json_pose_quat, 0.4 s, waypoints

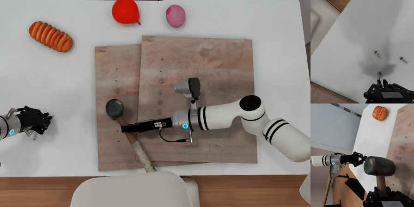R 253 37 91, -6 90 -44, 27 -41 -87, 24. L 296 279 32, 29 -31 -91, 72 69 0, 10. Camera 144 -11 881, 22 -3 -98, -2 -100 3
{"right": {"position": [0.253, 0.037, 0.091], "rotation": [0.528, -0.838, -0.130, -0.049], "gripper": 0.024}, "left": {"position": [0.296, 0.279, 0.032], "rotation": [0.200, 0.383, 0.898, -0.085], "gripper": 0.010}}

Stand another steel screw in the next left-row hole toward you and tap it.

{"right": {"position": [0.216, -0.006, 0.105], "rotation": [0.528, -0.834, -0.160, -0.032], "gripper": 0.000}, "left": {"position": [0.297, 0.276, 0.013], "rotation": [0.199, 0.375, 0.901, -0.084], "gripper": 0.009}}
